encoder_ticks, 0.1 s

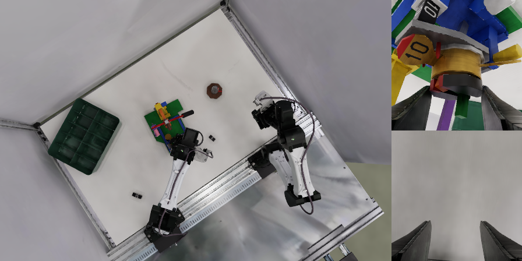R joints -19 46 58 -63 -16 -19, 189 -334 220, 66 6 -75, 10 -100 1, 49. L joints -52 111 90 -63 -8 90, 289 34 117, 18 -2 -98, -61 78 -13, 46. Camera 205 -15 1425, 6 -4 -100, -56 -83 0
1828,2574,2703,1333,1862,1826,49,1462,3306,3074,1328,1962,3076,46

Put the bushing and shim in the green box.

1828,2574,2703,1333,1862,1826,49,1464,3282,3112,1288,1956,3079,0
